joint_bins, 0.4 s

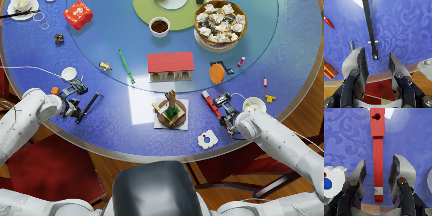R joints -123 30 103 -116 15 5 33, 436 -284 50, 44 25 -86, 50 -86 0, 38. L joints -43 -23 58 -100 -7 -22 -47, 446 348 108, 28 -25 -93, -68 -74 -1, 34. Camera 58 -22 1139, 36 1 -93, 1 -100 -1

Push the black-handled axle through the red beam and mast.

128 128 128 128 128 128 128 78 144 139 124 148 144 105 135 71
